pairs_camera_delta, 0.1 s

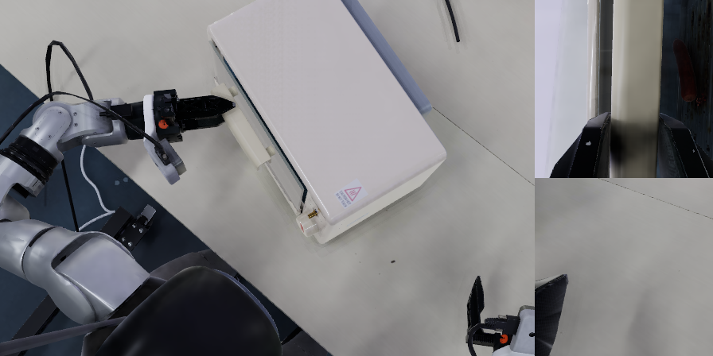R 324 147 832, 14 -80 59, 99 13 -7, 82. L -52 -89 819, 99 -12 3, 0 28 96, 22. Camera 919, 0 -26 -97

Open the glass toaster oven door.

L: position x=-4 y=+2 z=+1 rotation rx=+1.5 ry=+2.3 rz=-0.6 grip=-5
